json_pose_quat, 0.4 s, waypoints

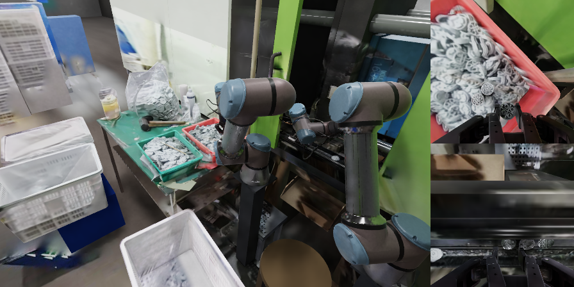R 382 274 73, 54 0 -84, 0 100 0, 37. L 49 566 106, 15 -2 -99, 69 -72 12, 29. Camera -730 -274 823, 52 65 -56, 78 -63 0
{"right": {"position": [0.382, 0.274, 0.073], "rotation": [0.283, 0.000, 0.959, 0.002], "gripper": 0.037}, "left": {"position": [0.049, 0.566, 0.106], "rotation": [0.037, 0.924, 0.373, 0.069], "gripper": 0.029}}

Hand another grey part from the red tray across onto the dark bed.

{"right": {"position": [0.360, 0.235, 0.131], "rotation": [0.280, -0.124, 0.951, 0.037], "gripper": 0.050}, "left": {"position": [0.065, 0.520, 0.165], "rotation": [0.101, 0.955, 0.263, 0.087], "gripper": 0.018}}
